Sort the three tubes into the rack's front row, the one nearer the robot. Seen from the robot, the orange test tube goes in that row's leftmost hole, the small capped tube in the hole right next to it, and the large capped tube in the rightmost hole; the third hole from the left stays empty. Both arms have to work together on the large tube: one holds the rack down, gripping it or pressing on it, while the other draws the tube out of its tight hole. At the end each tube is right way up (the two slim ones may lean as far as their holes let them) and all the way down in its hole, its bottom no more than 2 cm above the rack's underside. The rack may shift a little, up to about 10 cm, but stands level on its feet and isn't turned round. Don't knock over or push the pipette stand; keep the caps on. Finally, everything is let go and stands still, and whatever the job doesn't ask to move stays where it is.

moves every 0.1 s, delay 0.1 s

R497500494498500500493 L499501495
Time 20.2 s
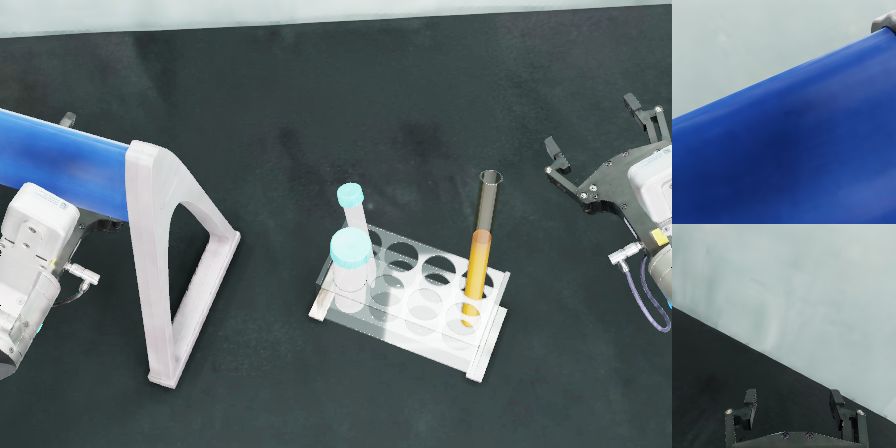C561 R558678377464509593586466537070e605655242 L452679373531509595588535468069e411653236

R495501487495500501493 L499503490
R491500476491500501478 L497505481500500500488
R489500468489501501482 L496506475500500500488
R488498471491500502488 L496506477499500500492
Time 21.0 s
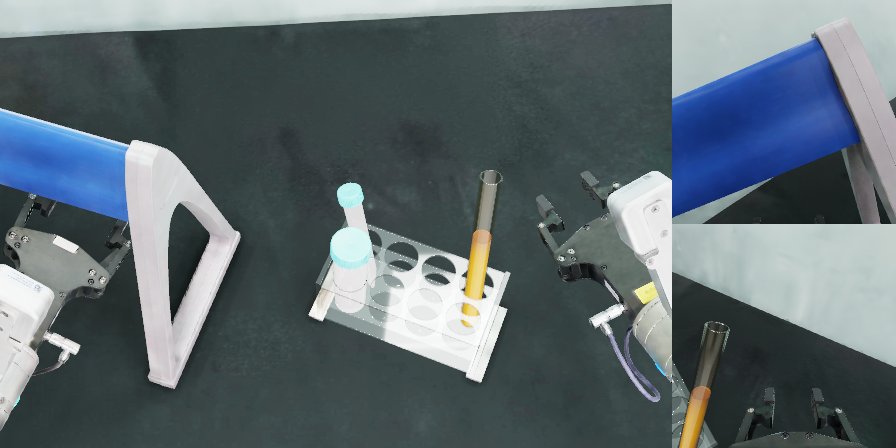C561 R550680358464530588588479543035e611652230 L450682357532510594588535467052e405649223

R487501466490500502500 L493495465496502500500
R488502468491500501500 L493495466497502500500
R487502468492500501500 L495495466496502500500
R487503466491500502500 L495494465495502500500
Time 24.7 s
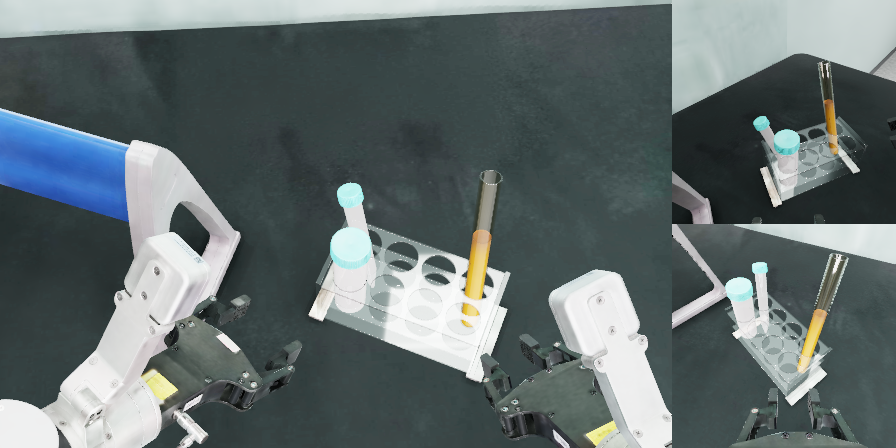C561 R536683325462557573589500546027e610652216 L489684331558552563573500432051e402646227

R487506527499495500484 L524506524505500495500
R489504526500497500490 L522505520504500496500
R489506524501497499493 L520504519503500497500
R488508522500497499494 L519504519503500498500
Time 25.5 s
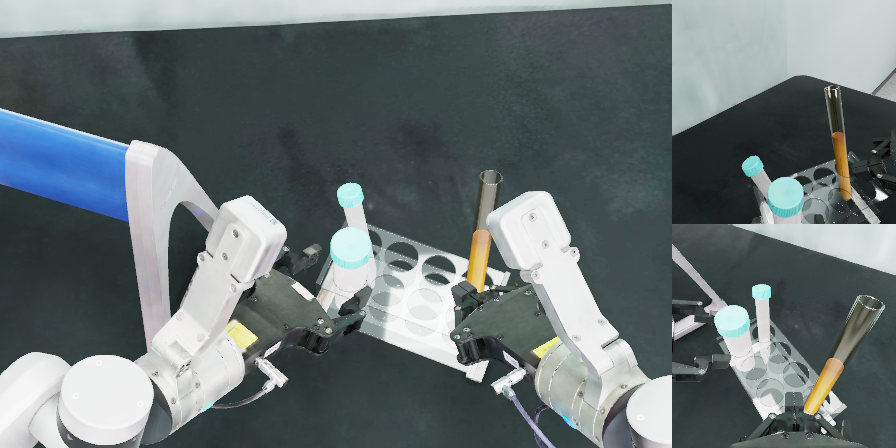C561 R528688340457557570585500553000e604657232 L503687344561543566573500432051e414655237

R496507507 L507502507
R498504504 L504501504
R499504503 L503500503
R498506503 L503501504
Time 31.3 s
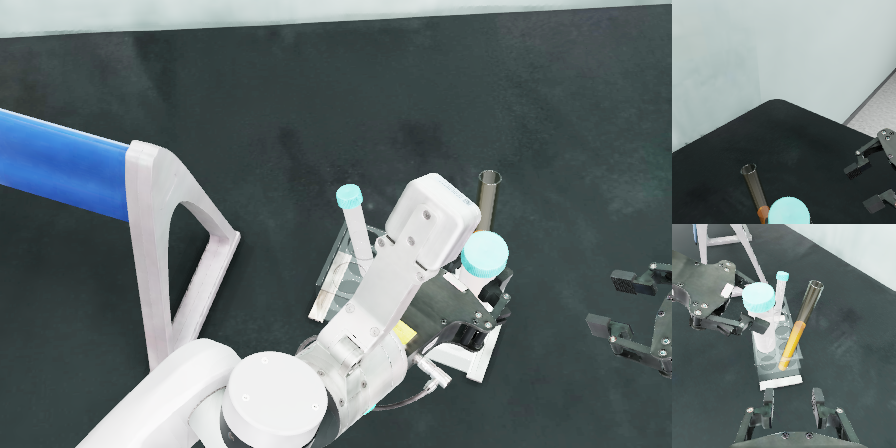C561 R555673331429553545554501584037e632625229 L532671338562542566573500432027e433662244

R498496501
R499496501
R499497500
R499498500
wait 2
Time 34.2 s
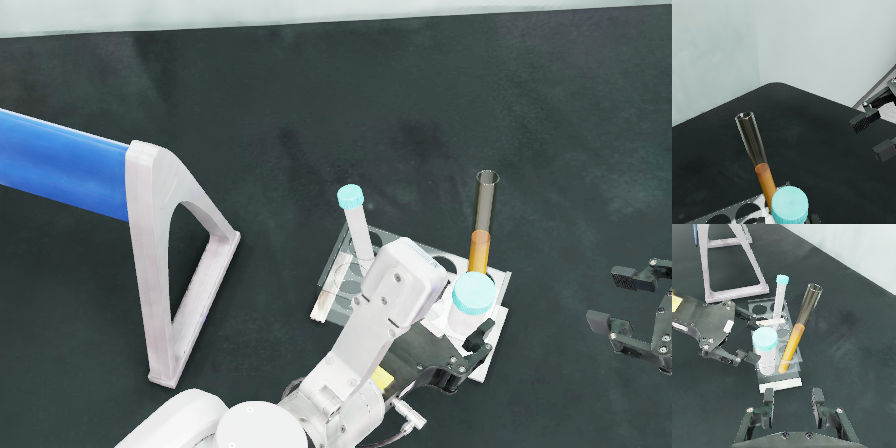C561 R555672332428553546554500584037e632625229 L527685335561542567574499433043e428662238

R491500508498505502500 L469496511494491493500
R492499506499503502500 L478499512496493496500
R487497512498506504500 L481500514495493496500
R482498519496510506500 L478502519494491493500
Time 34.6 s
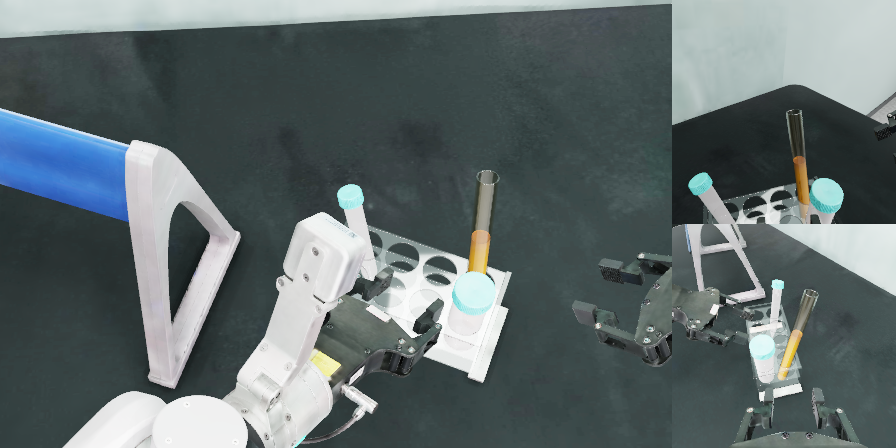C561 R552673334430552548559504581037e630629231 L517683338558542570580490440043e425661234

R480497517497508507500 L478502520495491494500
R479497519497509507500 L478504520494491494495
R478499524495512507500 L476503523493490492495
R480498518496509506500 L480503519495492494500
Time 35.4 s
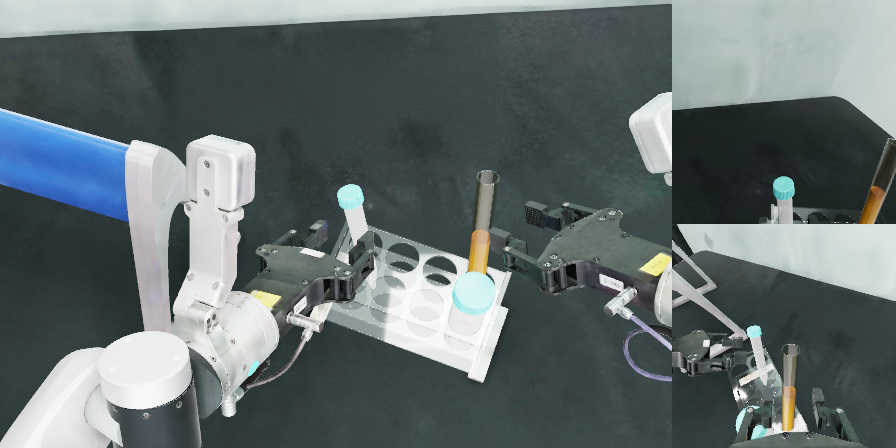C561 R538672347435548559573519565037e617646238 L504686352549544575587471460039e431663235

R494503507 L503501508
R494504508 L506502508
R493504507 L507501508
R495504506 L506501507
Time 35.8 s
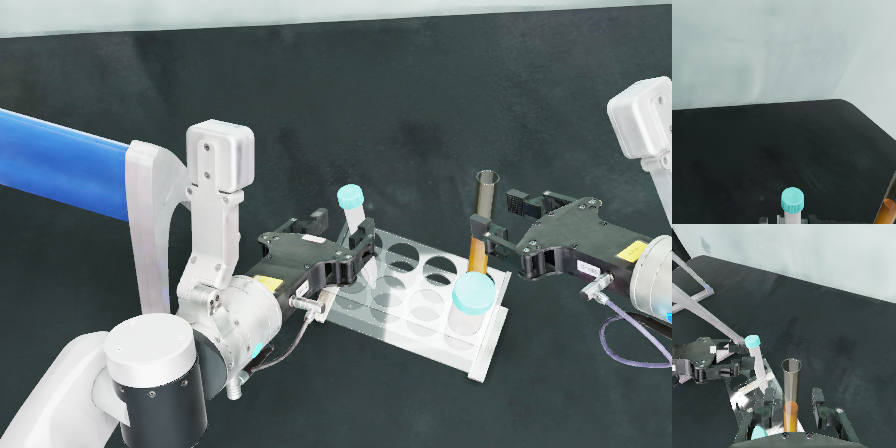C561 R534673351435547560574521564037e613649242 L505687357549545575587469462039e433663238

R496504506 L506501507
R498503504 L505500504
R497503504 L505500504
R497504505 L505501505
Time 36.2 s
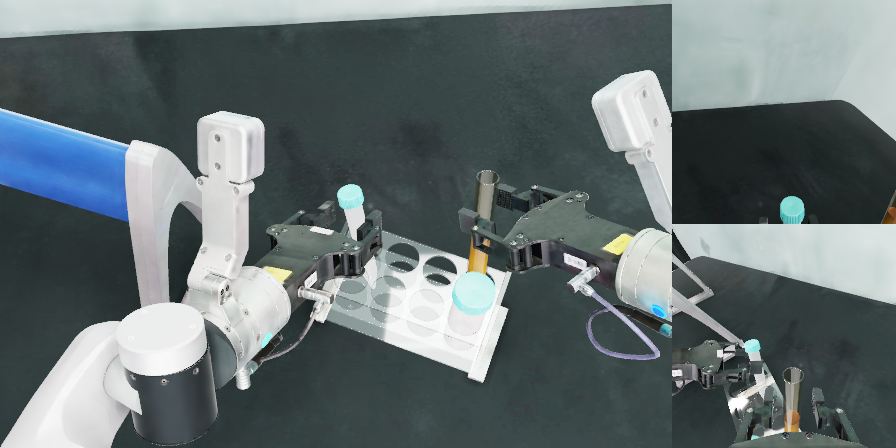C561 R532673353435547560574521564037e612650244 L506687359549545575587469462039e434663240

R497503505 L505500505
R499502503 L503499503
R500502501 L502499501
R501502501 L502499500
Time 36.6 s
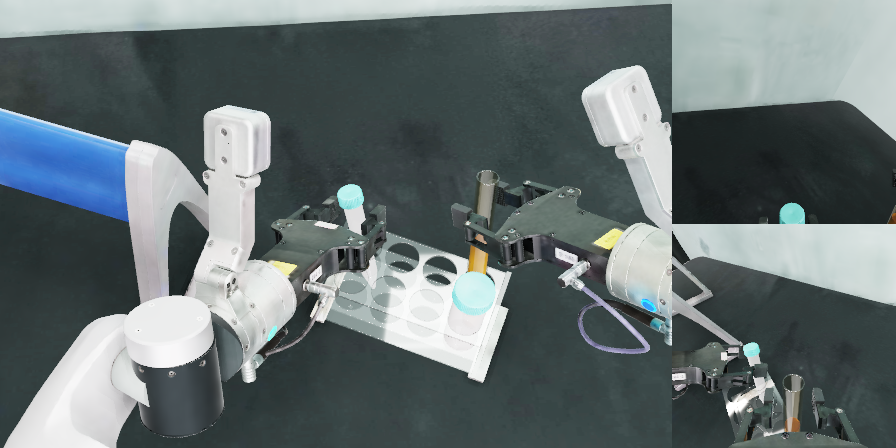C561 R531674354435547560574521564037e610650245 L507688360549544575587469462039e435663242

R501502501 L502499500
L502499500
hold
hold
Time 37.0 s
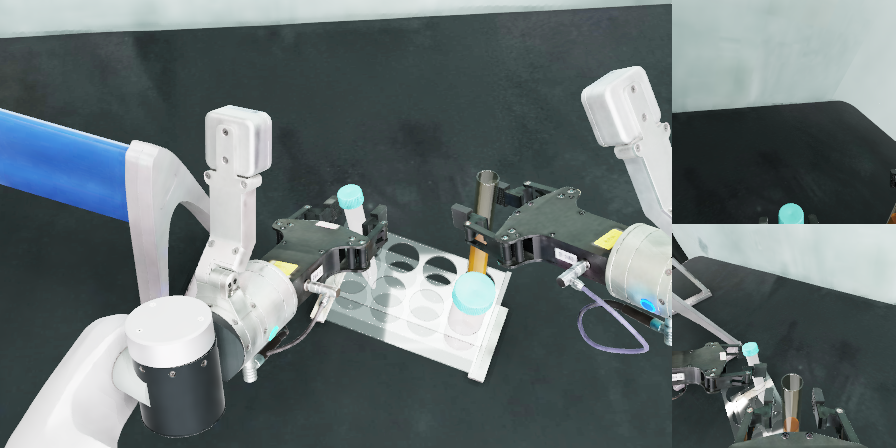C561 R531674354435547560574521564037e610650245 L507688360549544575587469462039e436663242

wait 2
R500500500500500500463 L500500500500500500461
R500500500500500500463 L500500500500500500461
R500500500500500500474 L500500500500500500473
R501500500500500500483 L499500500500500500486
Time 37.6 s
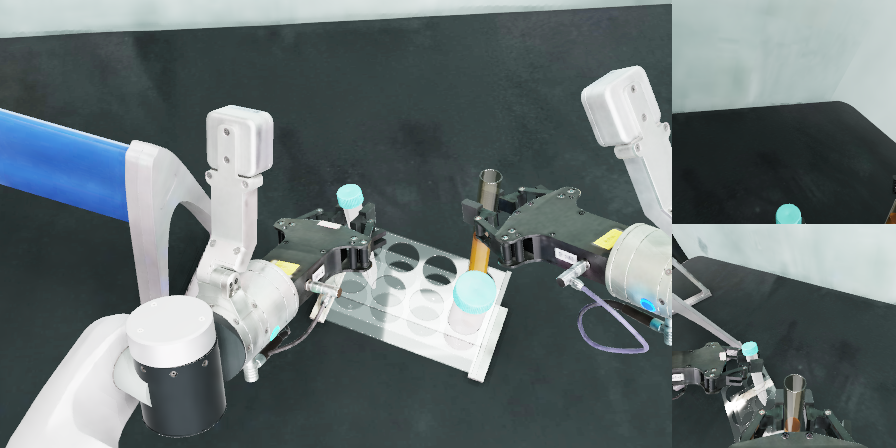C561 R531674354435547560574521564018e610650245 L508688360549544575587469461015e436663242

R501500500500500500483 L499500500500500500486
R500500500500500500483 L499500500500500500486
R500496499502500500490 L500496500502500502490
R500492497504500500490 L500492500503500504490
R499482495509499499490 L502481500507501507490
R499475493512499498490 L504473500509502510490
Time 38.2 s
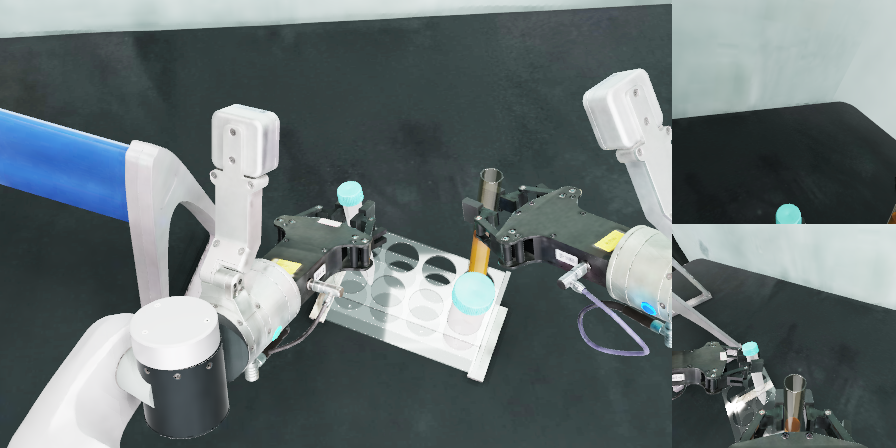C561 R531672354435545562574518565018e611650244 L508686360547544577588474460015e435663242

R498468492511499498490 L506466499509502510490
R498464493509499499490 L507462499509502509490
R498456496506500499490 L509465493508501507490
R499453498503500499490 L511471487506501506490
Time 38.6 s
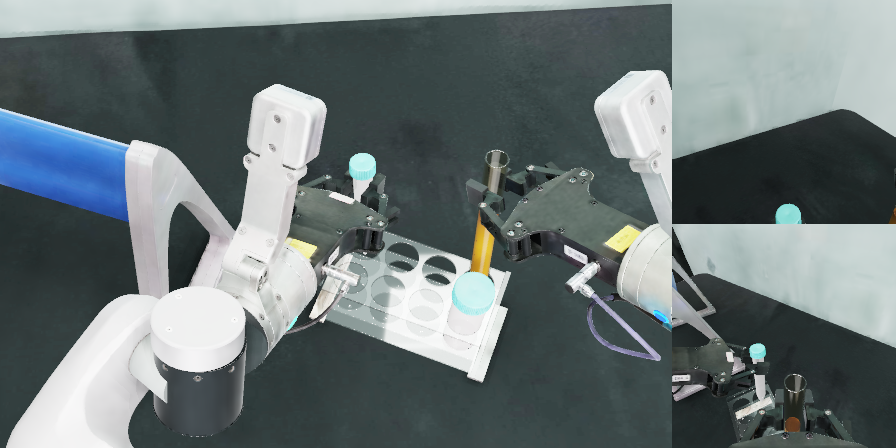C561 R530660351436538567574507567018e614648241 L509673360543540581590491457015e434662244

R498457500503499500490 L512485483503501503490
R500468501 L510494483
R500478500 L507501484
R500481500 L506500487
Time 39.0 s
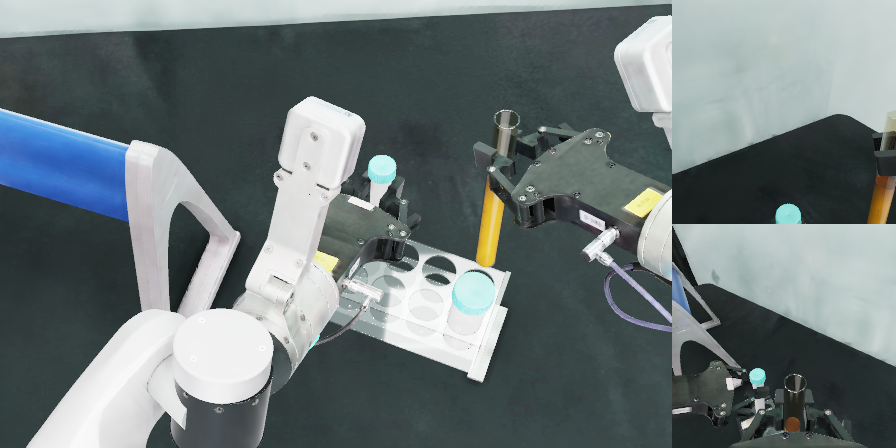C561 R530647351436537567574506567018e614647245 L513667355542538583590497456015e434663243

R500484500 L505500490
R499487500 L505500492
R499488500 L504500493
R499489500 L504501492
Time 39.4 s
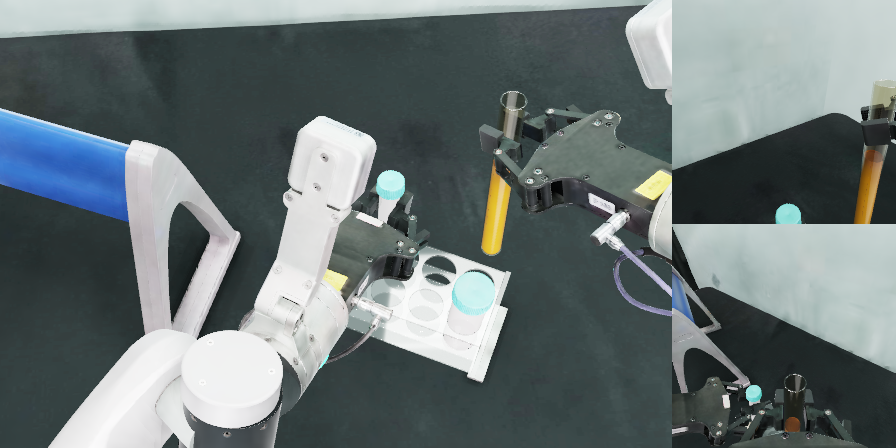C561 R530642351436537567574505567018e614647246 L514667352542538583590497456015e435663241

R499489500 L503501492
R499489500 L504501493
R499491500 L503500495
R499494500 L502500497
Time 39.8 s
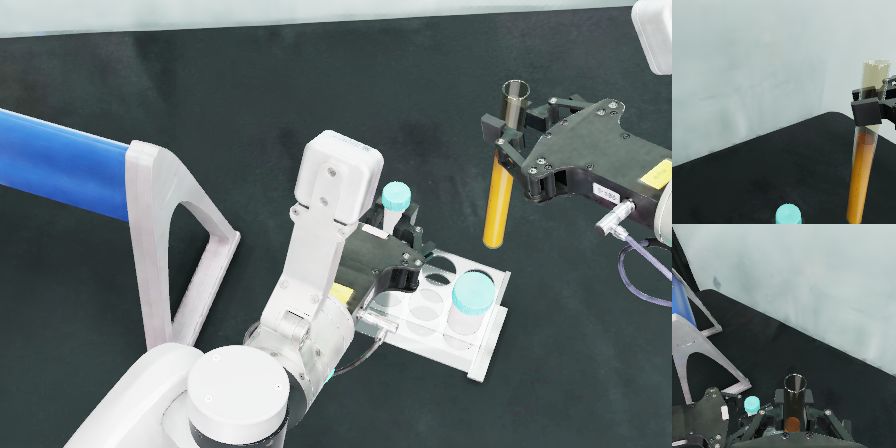C561 R530639351436537567574505567018e614646248 L515667349542538582590497456015e435664239

R499497499 L501500498
R499498499
R499498499
hold
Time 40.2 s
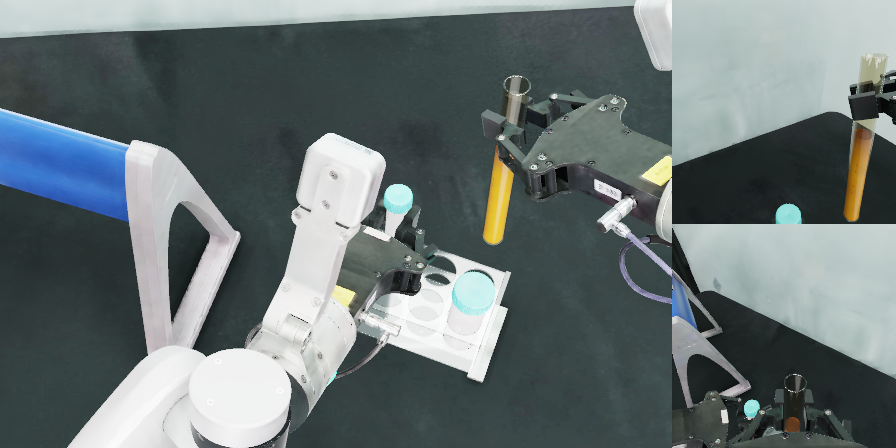C561 R530638351436537567574505567018e613646248 L515667349542538582590497456015e435664239

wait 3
L500504499
L500508499
L499519498
L498529497
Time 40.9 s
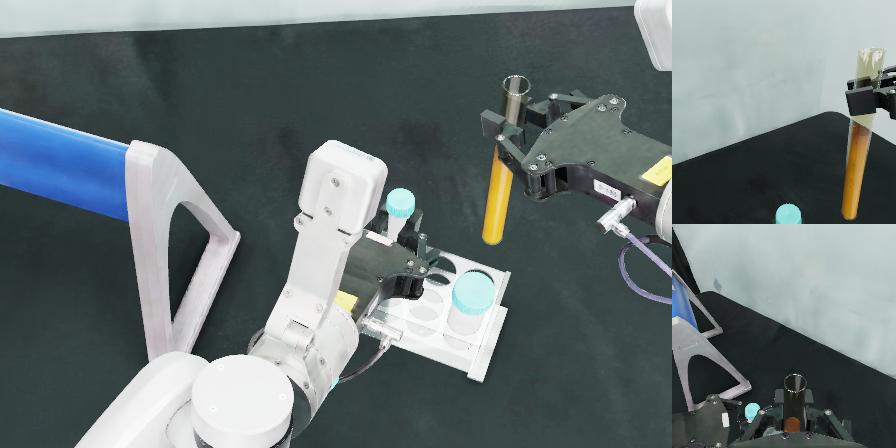C561 R530638351436537567574505567018e613646248 L516669348542537583590496456015e435664238

L498535496
L498534496
L498529497
Re505495500 L498524497
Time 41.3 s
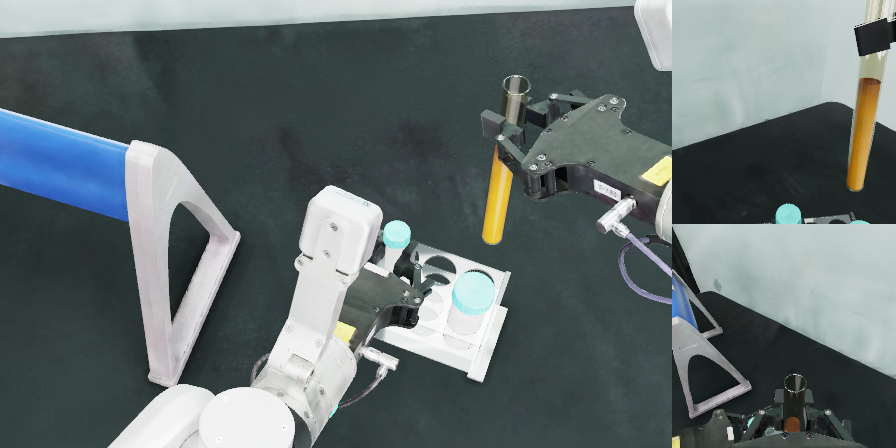C561 R530638351436537567574505567018e614646248 L516680347542538583590496456015e433664235

Re506494500 L498515498
L498510499
L499504500500500500526
L499503500500500501526
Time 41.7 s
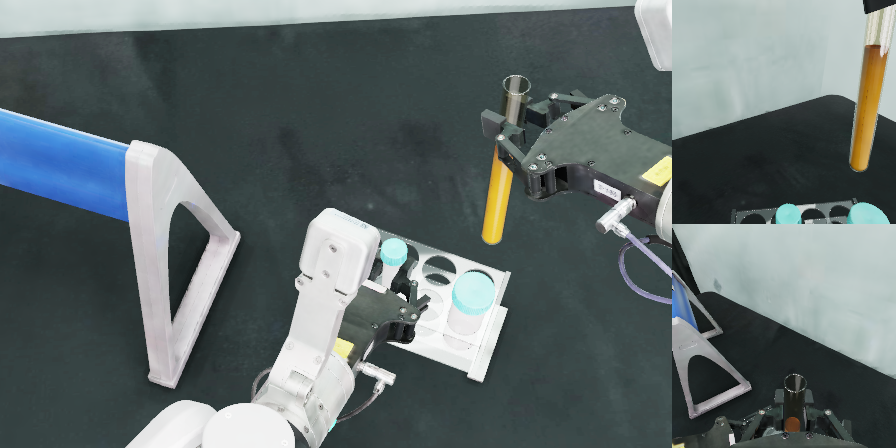C561 R530638351436537567574505567018e615645248 L515685346542538582590496456015e433664234

L499502500500500501521
L499502500500500500505
L498501501
L498501501
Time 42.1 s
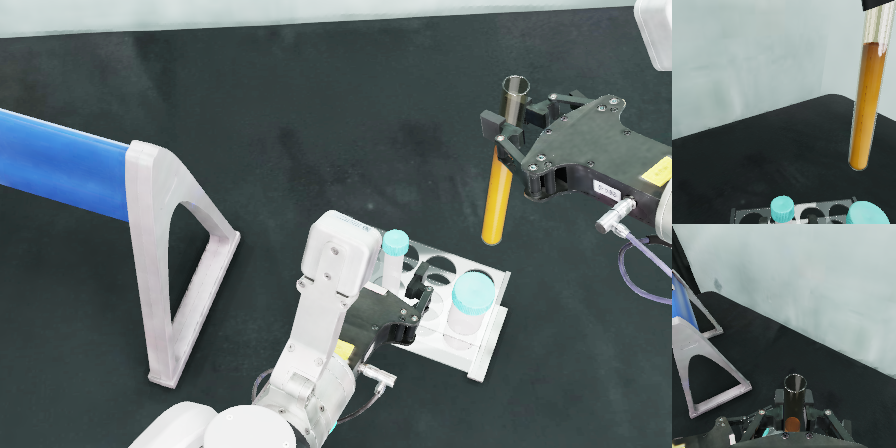C561 R530638351436537567574505567018e615645248 L515685346542538582590497456039e433664234

hold
R493500501 L497499496
R485500502 L495497491
R473500503 L491494484499500500500
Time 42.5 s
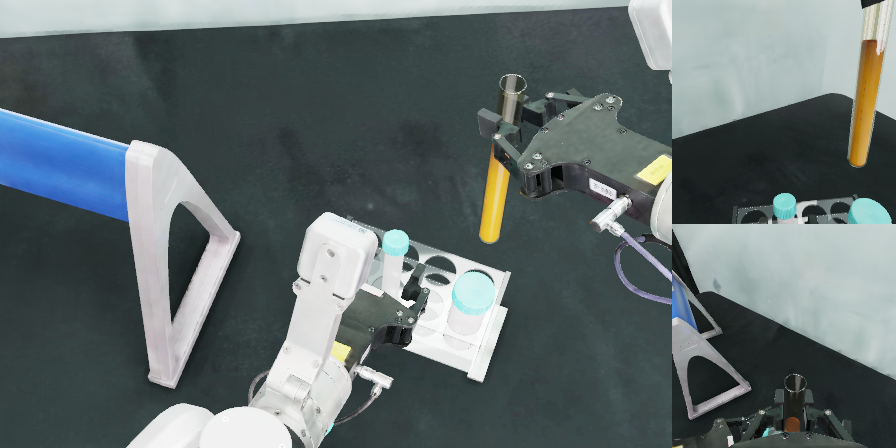C561 R529638351436537568574505567018e613646249 L514685345542538582590497456039e432664233

R466500504 L486493479499500501500
R466499503 L486493480
R465499503 L483494478498501502500
R464500504e479503520 L478494477496501503500
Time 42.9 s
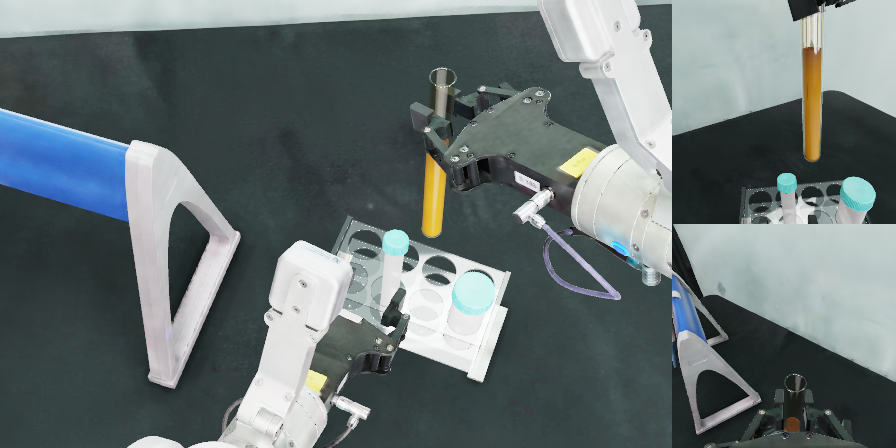C561 R517638353436537568574505567018e605649256 L509683338542540582590497456039e426662227

R464501503e481501519 L476492478497500503500
R471510502 L476493477496500503500
R475519500 L474494475495501503500
R483520499 L479495482497500503500
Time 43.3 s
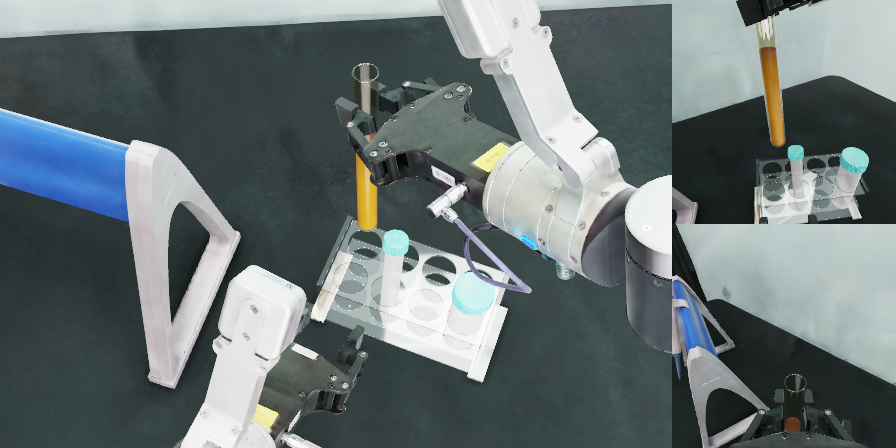C561 R505639354436536568574505567018e599650261 L501681330541546579589498455039e419659221

R492526497 L486496489
R499533497 L491497491499501501500
R501536496 L492498493
R501537495 L496499496
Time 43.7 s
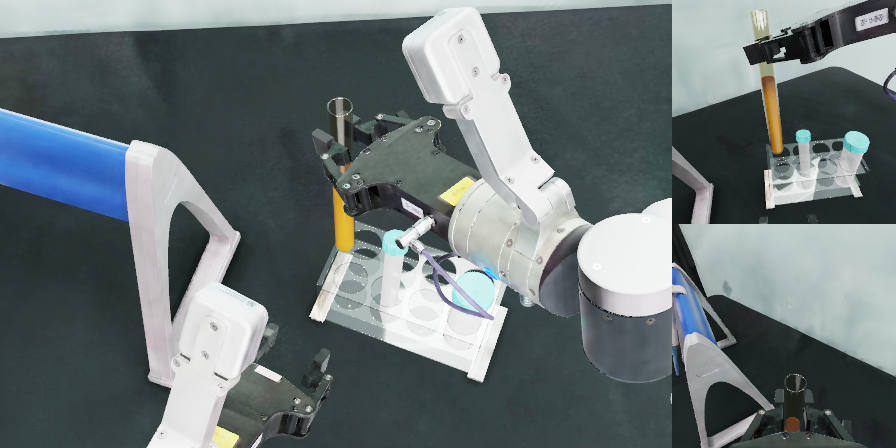C561 R501648354436535568574505567018e598652259 L495680324540549578589500455039e413655217

R501538495
R501528495 L501498500
R502526496 L501498500
R501528497
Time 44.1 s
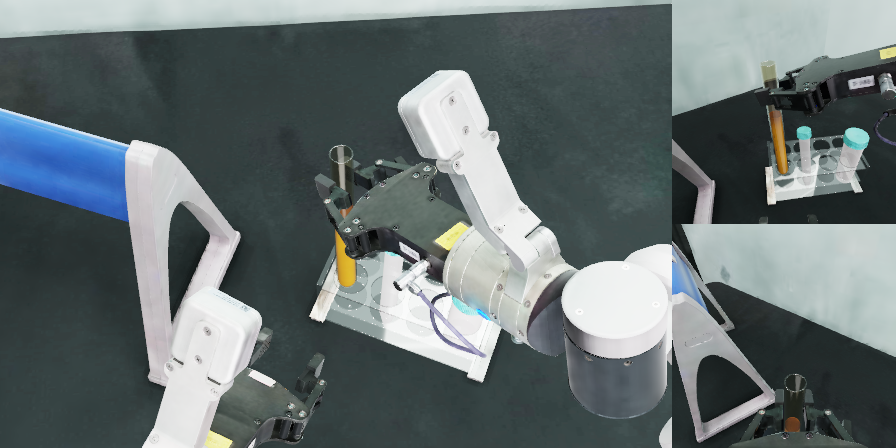C561 R501661352436536568574505567018e600654254 L494680323540550577589500454039e412655216

R502534496
R501528496
R501517497
R501511497
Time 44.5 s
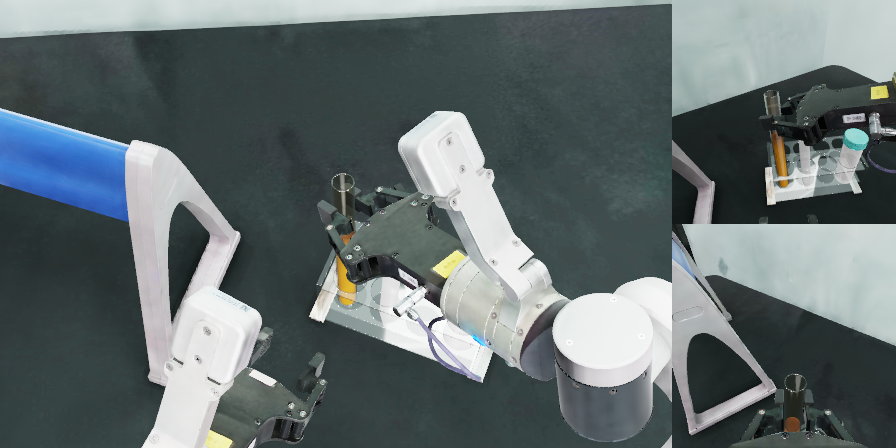C561 R502670351436536568574505567018e600654252 L494679323540550577589500454039e412655216

R500505499500500500528
R500503500500500500528
R500503499499500500524
R500502499499500500508
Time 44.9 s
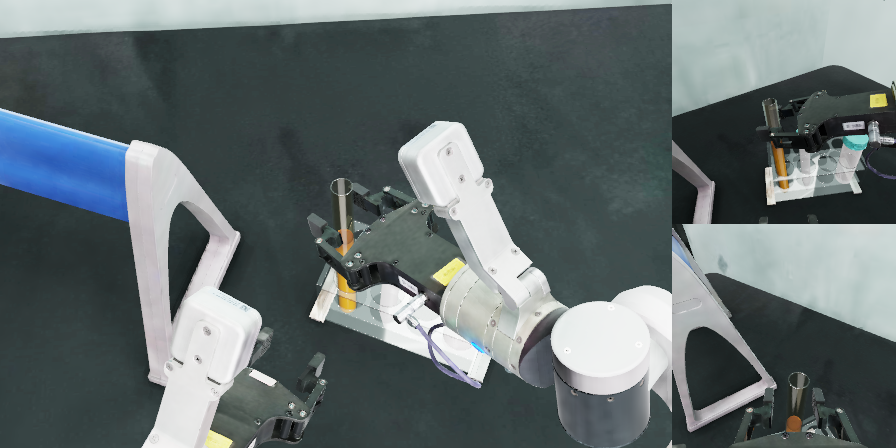C561 R502672351436536568574505567040e601655251 L494679323540550577589500454039e412655216

R500502499
hold
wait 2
R503498497
R506495494
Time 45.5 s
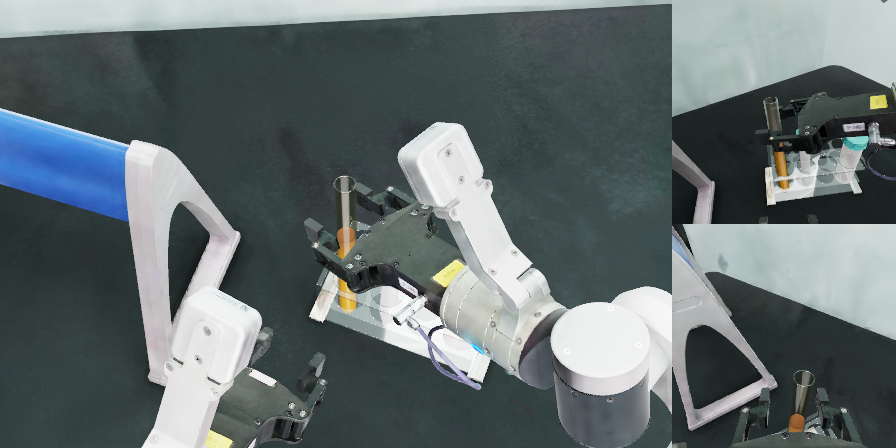C561 R502672351436537567574505567044e601655250 L494679323540550577589500454039e412655216

R514488487
R521483483
R528483484
R531485487
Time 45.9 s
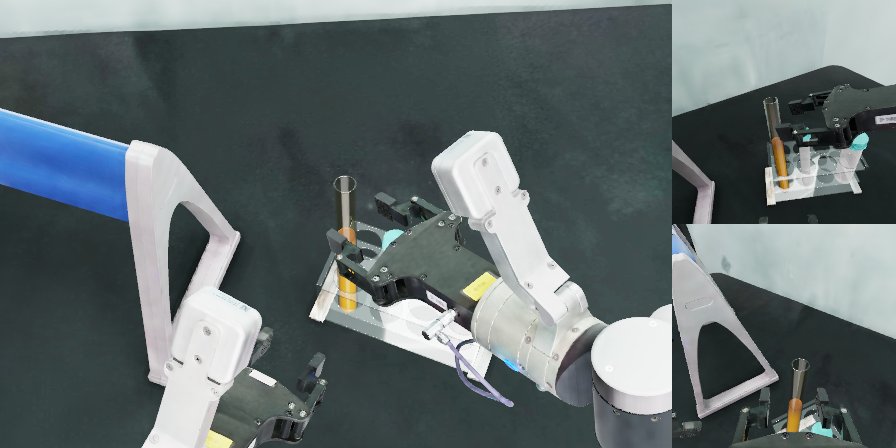C561 R508667345436536567574506567044e607652246 L494679323540549577589500454039e412655216

R526489491
R522491494
R520492496
R519493497
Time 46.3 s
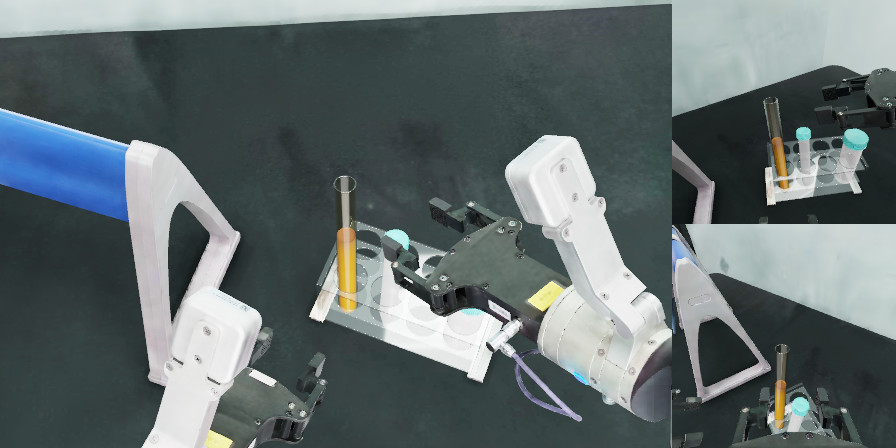C561 R518663342436537567574506567044e615648241 L494679323540549577589500454039e412655216

R515494498
R511495498
R509496498
R508497498
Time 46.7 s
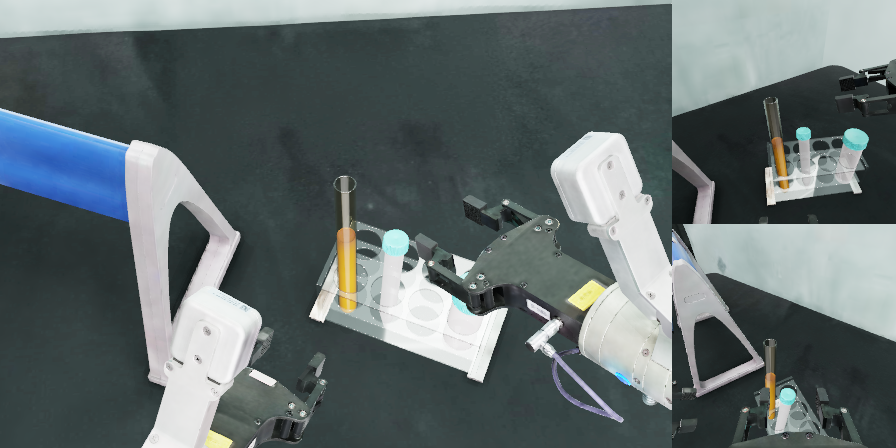C561 R523661341436537567574506567044e619644239 L494679323540549577589500454039e412655216

R507497498
R507496498
R507496498
R505497499
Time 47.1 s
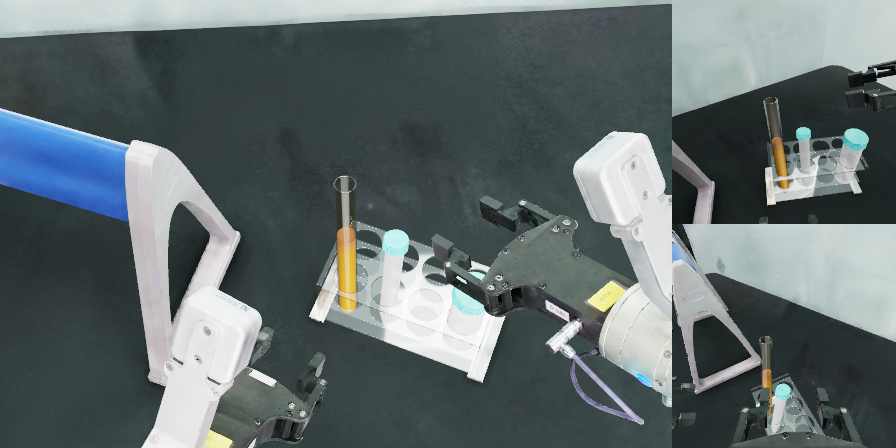C561 R526660341436537567574506567044e621642237 L494679323540549577589500454039e412655216

R502499499
hold
hold
hold
